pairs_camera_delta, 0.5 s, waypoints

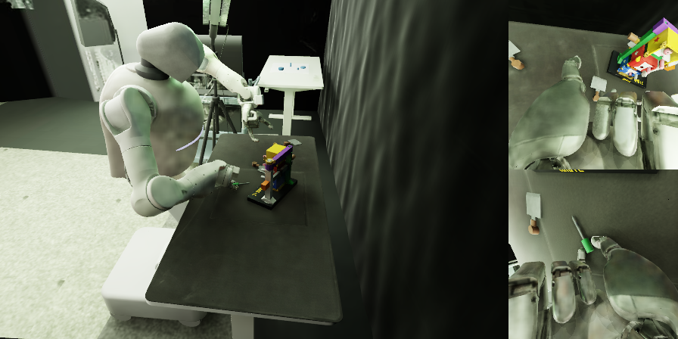R -89 68 1399, 67 37 65, 36 60 -72, 23, tips -50 -79 194, -48 -109 194, -28 -79 96, -7 -84 89, 10 -90 78. L 53 -187 1493, 76 60 -24, -64 65 -42, 92, tips -56 43 197, -58 151 197, -25 77 97, -6 79 93, 13 85 83. Camera 816, 0 -85 -53

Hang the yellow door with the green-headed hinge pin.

R: position x=-1 y=-24 z=-14 rotation rx=+0.0 ry=+0.0 rz=+0.1 grip=-23 thumb thumb_x=+3 thumb_y=-6 thumb_z=-3 index index_x=+3 index_y=+7 index_z=-3 ring ring_x=+0 ring_y=+0 ring_z=+0 | L: position x=+0 y=+0 z=+0 rotation rx=+0.0 ry=-0.1 rz=+0.0 grip=+2 thumb thumb_x=+0 thumb_y=+1 thumb_z=+0 middle middle_x=+0 middle_y=+0 middle_z=+0 ring ring_x=+0 ring_y=+0 ring_z=+0 little little_x=+0 little_y=+0 little_z=+0
